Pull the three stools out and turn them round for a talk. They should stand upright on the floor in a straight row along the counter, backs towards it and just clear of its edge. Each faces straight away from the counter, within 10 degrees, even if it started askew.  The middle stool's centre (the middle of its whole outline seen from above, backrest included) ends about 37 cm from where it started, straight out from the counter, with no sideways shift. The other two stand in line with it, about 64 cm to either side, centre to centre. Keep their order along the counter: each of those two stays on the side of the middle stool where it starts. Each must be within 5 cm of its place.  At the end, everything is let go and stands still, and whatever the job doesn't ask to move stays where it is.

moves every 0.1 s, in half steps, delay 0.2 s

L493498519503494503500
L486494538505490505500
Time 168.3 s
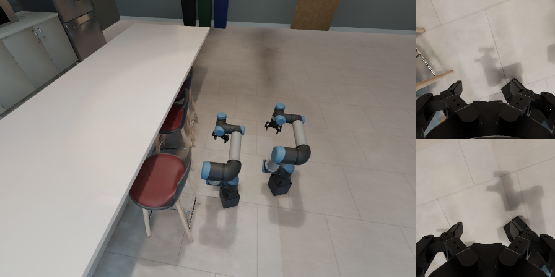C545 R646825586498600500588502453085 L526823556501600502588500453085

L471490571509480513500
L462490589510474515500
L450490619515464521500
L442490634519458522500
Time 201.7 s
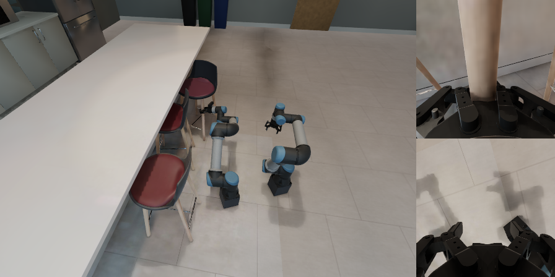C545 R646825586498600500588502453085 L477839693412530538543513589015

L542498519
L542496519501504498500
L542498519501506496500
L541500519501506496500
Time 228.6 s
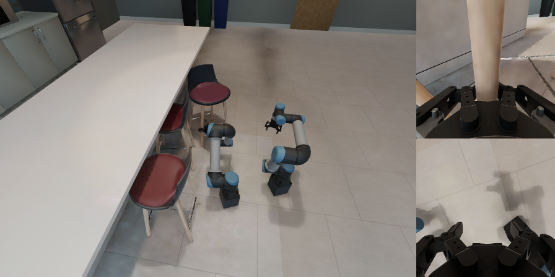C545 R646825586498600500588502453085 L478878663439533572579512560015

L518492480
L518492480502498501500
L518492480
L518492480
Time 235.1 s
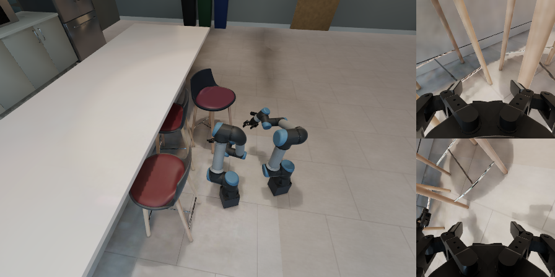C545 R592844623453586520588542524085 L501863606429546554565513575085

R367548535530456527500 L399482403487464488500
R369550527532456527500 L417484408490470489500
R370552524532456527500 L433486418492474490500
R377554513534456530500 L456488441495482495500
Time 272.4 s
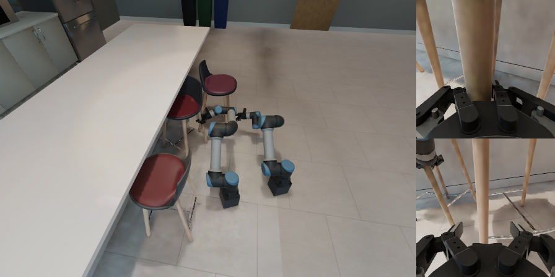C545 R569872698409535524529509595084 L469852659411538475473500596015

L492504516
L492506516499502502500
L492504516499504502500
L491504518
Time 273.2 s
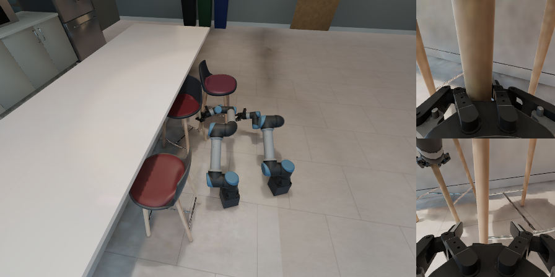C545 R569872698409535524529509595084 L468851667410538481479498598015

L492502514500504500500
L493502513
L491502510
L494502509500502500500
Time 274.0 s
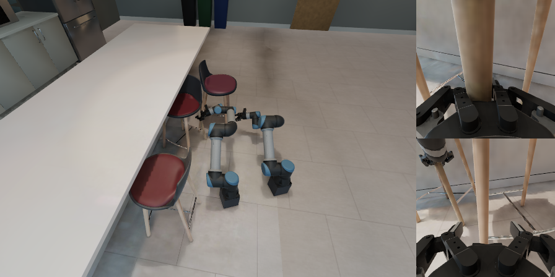C545 R569872698409535524529509595084 L467850672409538485482497598015

L495504505
L495504503
L495500503
L495500503
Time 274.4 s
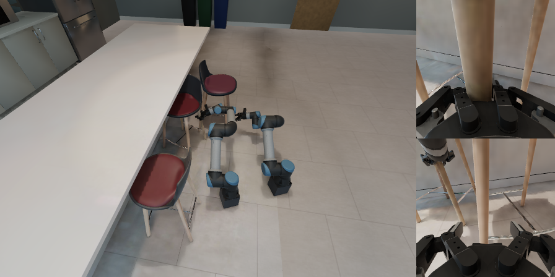C545 R569872698409535524529509595084 L466850673409538486484497599015

L495500505500500500500
L493502504
L493502504500502500500
L493502504
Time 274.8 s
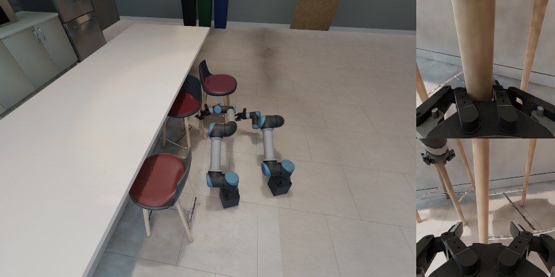C545 R569872698409535524529509595084 L466849674409538486484497599015

L495502505
L495502505
L495504505501500502500
L495504503
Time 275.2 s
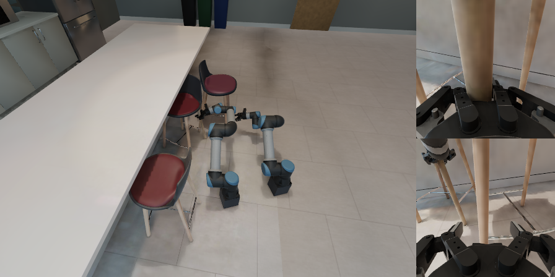C545 R569872698409535524529509595084 L466848675409538487485497599015

L496504501
L496504499
L496504499
L496502499
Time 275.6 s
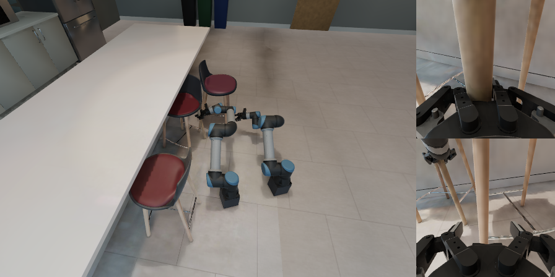C545 R569872698409535524529509595084 L466848675408537488485496599015

L500500500
hold
hold
hold
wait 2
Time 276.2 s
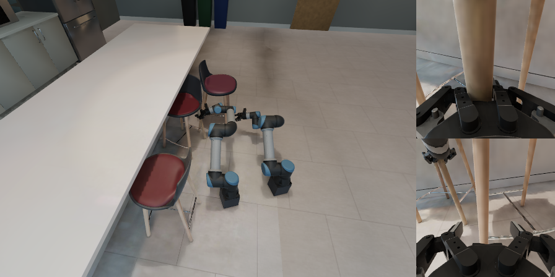C545 R569872698409535524529509595084 L466848675408537488485496599015

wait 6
L500504500500500500540
L500504500500500500540
L500504500500500500539
L500502500500500500527
L500502500500500500516
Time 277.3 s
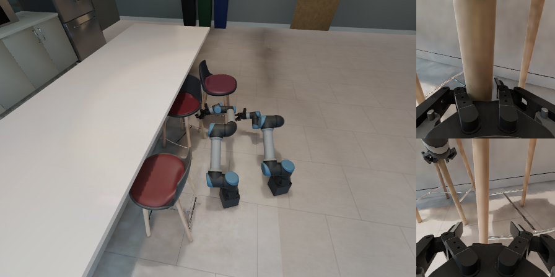C545 R569872698409535524529509595084 L466848675408537488485495599034

hold
hold
hold
hold
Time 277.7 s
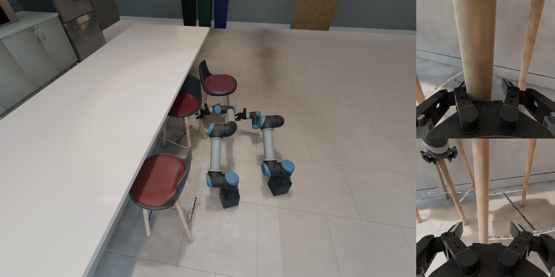C545 R569872698409535524529509595084 L466848675408537488485495599055

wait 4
L516496502500500500530
L534488505500500500530
L561480506498502499528
L576476503496502501517
L582482488489506501505
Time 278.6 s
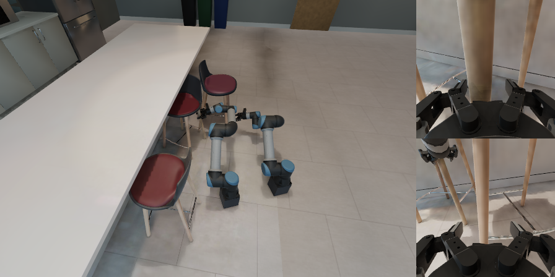C545 R569872698409535524529509595084 L469847676408537488485496599074

L578484477484508504500
L567500449474514505500
L559506433469516506500
L541514407465520507500
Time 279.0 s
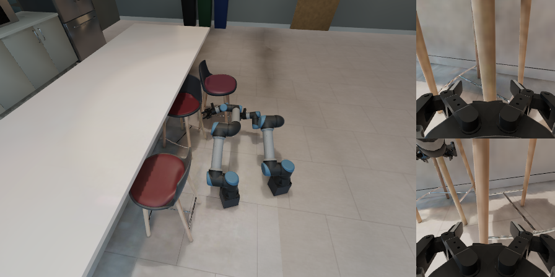C545 R569872698409535524529509595084 L483845673407535488489504599085

L531516399465520507500
L516516386465520505500
L508514382468518504500
L494508372470518503500
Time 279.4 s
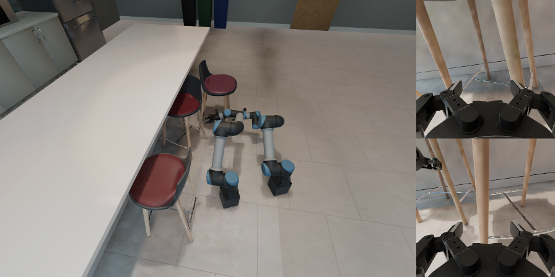C545 R569872698409535524529509595084 L490850656404528492500527596085

L487506368471516501500
L472494364474516495500
L463486366479514492500
L452474382487512486500
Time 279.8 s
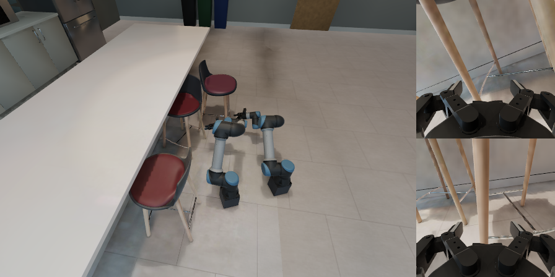C545 R569872698409535524529509595084 L489854632403526497510546588085

L448470399492508481500
L441468418500504477500
L437470425502504476500
L432476435505504472500
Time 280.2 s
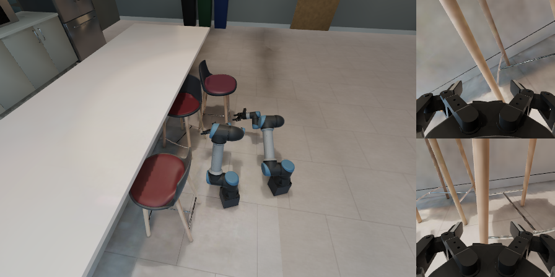C545 R569872698409535524529509595084 L479851609407536502522552583085

L430482436504504470500
L425494441507506467500
L422502442507508467500
L419512454509512467500
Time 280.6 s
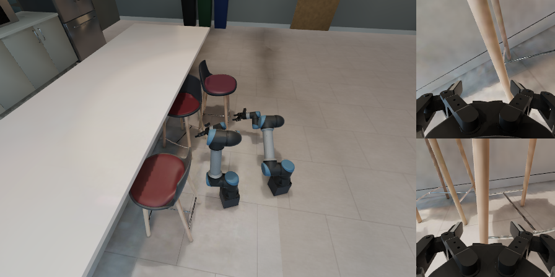C545 R569872698409535524529509595084 L468848599414550505531546583085

L418518460509516467500
L412526473512522470500
L406532479513526473500
L398536496516530477500
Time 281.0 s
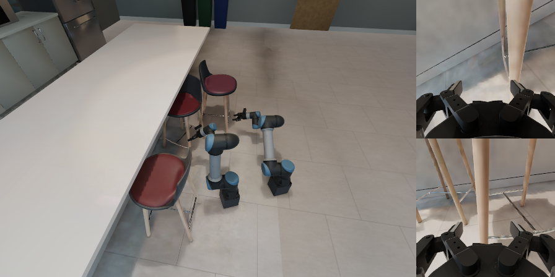C545 R569872698409535524529509595084 L453852591427567515547533582085

L393538507517534482500
L388530534521538489500
L384524554524542494500
L382512580527542499500
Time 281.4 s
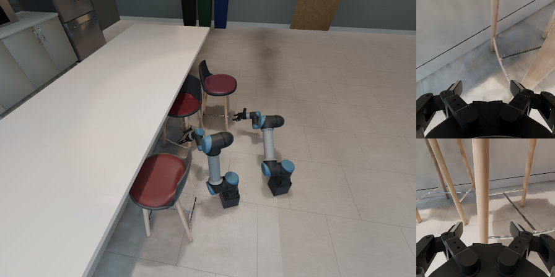C545 R569872698409535524529509595084 L434859591442574535566517573085

L383508591528542503500
L385502600529542508500
L389502601530542510500
L392500602529542514500
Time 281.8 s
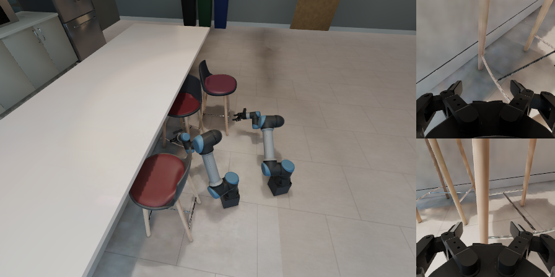C545 R569872698409535524529509595084 L413862606456566561584506554085

L394500602531544516500
L406502591530544518500
L417504581530544518500
L439506560525536517500
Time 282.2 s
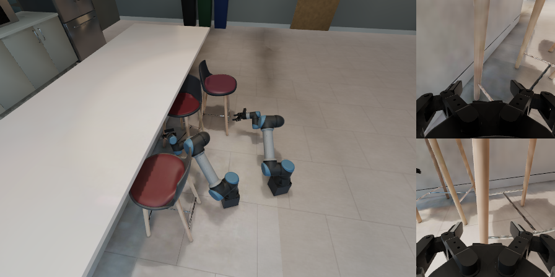C545 R569872698409535524529509595084 L394862625471548583595506530085

L453506545521530516500
L473504526513520512500
L481502518510516509500
L490500506505508503500
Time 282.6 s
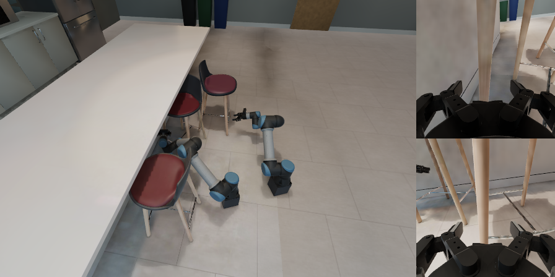C545 R569872698409535524529509595084 L383864636487533594599513509085

L494500500
L497498497
L496498499
L496498499
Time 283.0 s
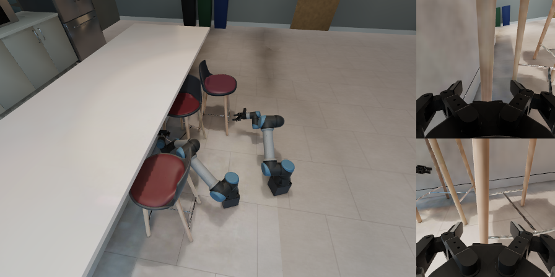C545 R569872698409535524529509595084 L382864637491529595599515504085

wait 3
L498502516
L499506535
L497514557
L498520570
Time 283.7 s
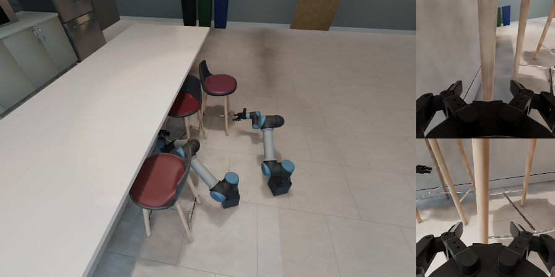C545 R569872698409535524529509595084 L381864639491529595599515505085

L497522574
L498520570
L500516556500500500485
L500514546500500500485
